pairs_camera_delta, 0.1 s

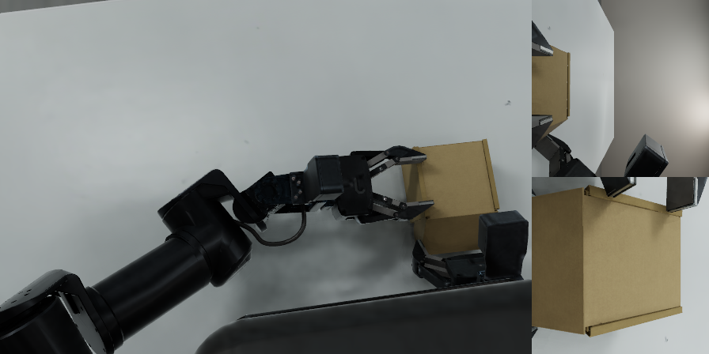R 272 93 838, -6 -45 89, 99 -10 2, 99. L 209 6 776, 99 -10 6, 10 98 -18, 56. Camera 860, 0 -19 -98

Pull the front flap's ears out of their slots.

R: position x=+0 y=+5 z=-7 rotation rx=-8.0 ry=+0.9 rz=-0.2 grip=-7 | L: position x=-2 y=+1 z=+5 rotation rx=-0.3 ry=-0.9 rz=+0.0 grip=-1
